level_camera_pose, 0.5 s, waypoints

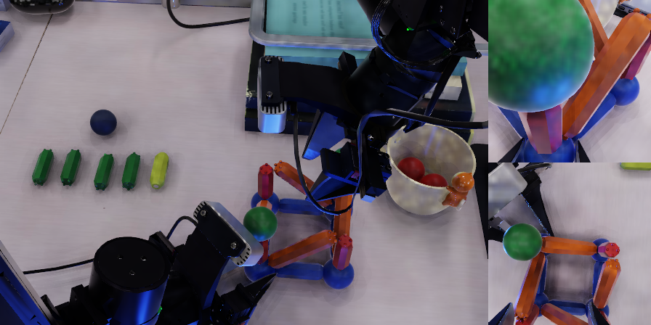R 68 466 373, -43 90 -4, -1 4 100, 49. L 12 590 339, 72 37 58, 63 0 -78, 34. Camera 609, 0 77 64, 100 0 0
R517616343457590496499504600049 L503647335572537558563500422034

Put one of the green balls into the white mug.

R510616340453587488478501598049 L503647336571537560564500424000
